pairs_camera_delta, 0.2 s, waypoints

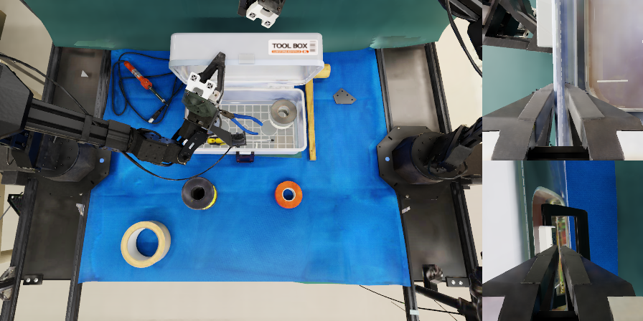R 3 -291 469, -51 15 85, 7 -98 21, 0. L -40 -201 485, 44 -90 -5, -2 -7 100, 2. Camera 680, 0 -21 -98

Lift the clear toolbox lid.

R: position x=-1 y=+4 z=+3 rotation rx=-0.3 ry=+0.4 rz=-0.2 | L: position x=+0 y=+9 z=+1 rotation rx=+0.9 ry=-0.7 rz=+1.2 grip=-2
